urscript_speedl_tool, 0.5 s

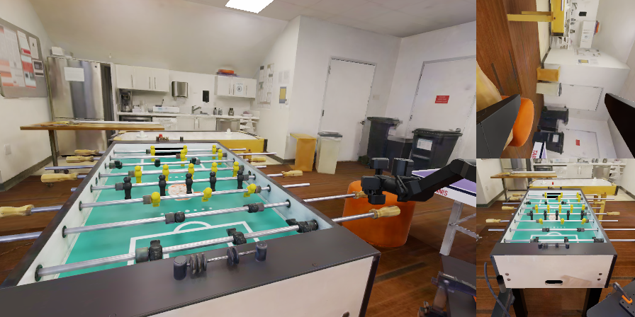R 575 287 914, -9 14 99, -6 -99 13, 82. Camera 431, 2 25 97, 100 -6 0

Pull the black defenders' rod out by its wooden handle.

speedl(in_tool([-0.032, 0.037, -0.006, 0.01, 0.00, 0.01]), a=5)
rq_move(5)
